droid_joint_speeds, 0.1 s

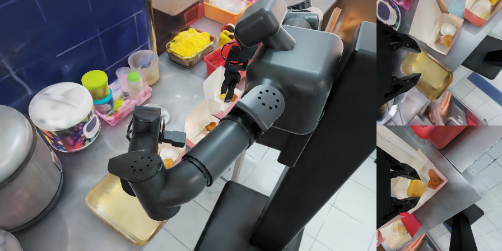R joints 7 -69 20 -123 126 -64 -8, 249 -308 66, 9 25 -96, -64 75 14, 53. L joints -115 76 -137 -132 -27 0 -70, 327 306 207, 12 15 -98, -48 87 7, 67. Camera -77 706 1132, 30 -55 -78, -88 -47 0

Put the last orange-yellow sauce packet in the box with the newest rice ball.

[0.00, 0.01, 0.04, 0.04, 0.05, 0.05, -0.03, 0.52, 0.00, 0.00, 0.00, 0.00, 0.00, 0.00, 0.00, 0.35]
